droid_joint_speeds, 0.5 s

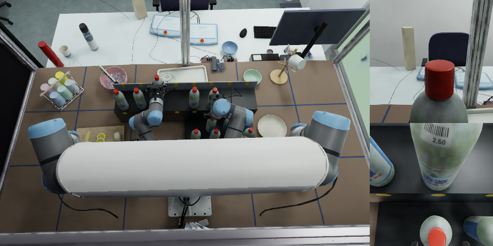R joints 31 -58 125 -111 96 69, 406 -162 249, 25 0 -97, -2 -100 0, 57. L joints -30 -120 -104 -117 -45 -61, 620 169 309, 94 -1 -34, -1 -100 0, 57. Camera -149 16 1496, 39 0 -92, -3 -100 -1

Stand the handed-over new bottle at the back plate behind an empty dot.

[-0.02, -0.06, -0.13, 0.19, -0.01, 0.01, 0.35, -0.01, -0.01, 0.07, -0.06, -0.01, 0.00, 0.80]
